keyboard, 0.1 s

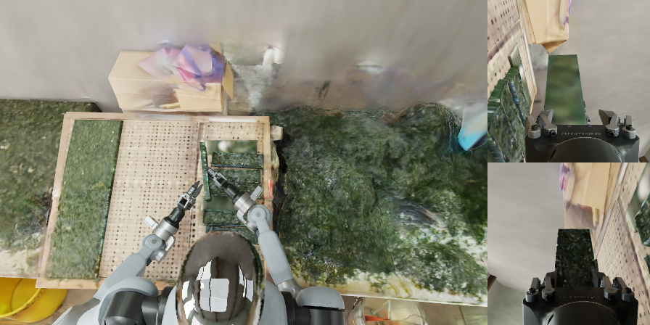R -130 1017 668, -74 -18 65, 4 95 30, 53. L -149 1023 596, 56 -31 77, -4 -94 -34, 73. Camera 1269, 2 82 57, 100 -2 0

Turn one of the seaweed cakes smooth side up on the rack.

R> x17 L> x1
